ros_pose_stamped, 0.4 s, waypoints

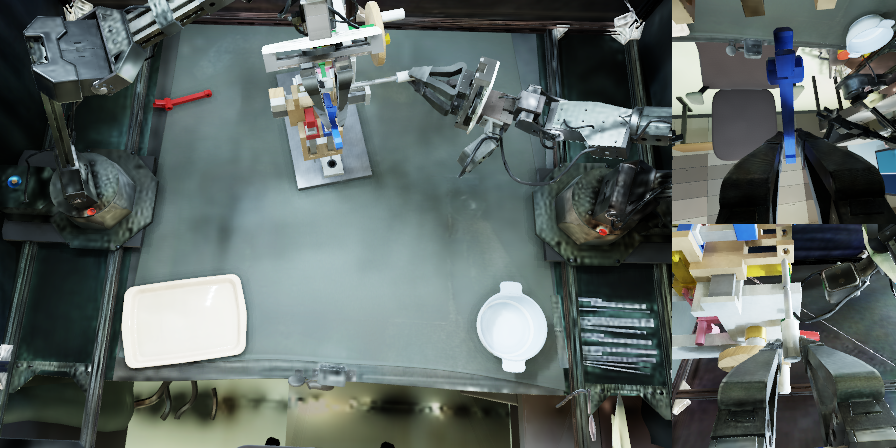R 122 -104 284, 28 96 -2, 0 2 100, 12. L 17 15 343, -67 -17 -72, 21 -98 4, 8. Camera -303 -5 972, 27 2 -96, 4 -100 -1
right_pose: {position: {x: 0.1225, y: -0.1045, z: 0.2840}, orientation: {x: 0.101, y: 0.708, z: 0.692, w: 0.100}}
right_gripper: {position: 0.0122}
left_pose: {position: {x: 0.0169, y: 0.0149, z: 0.3426}, orientation: {x: 0.923, y: 0.088, z: -0.371, w: 0.059}}
left_gripper: {position: 0.0082}

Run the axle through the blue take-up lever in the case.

right_pose: {position: {x: 0.1226, y: -0.1045, z: 0.2840}, orientation: {x: 0.101, y: 0.708, z: 0.692, w: 0.100}}
right_gripper: {position: 0.0000}
left_pose: {position: {x: 0.0250, y: 0.0107, z: 0.3266}, orientation: {x: 0.920, y: 0.092, z: -0.379, w: 0.047}}
left_gripper: {position: 0.0000}
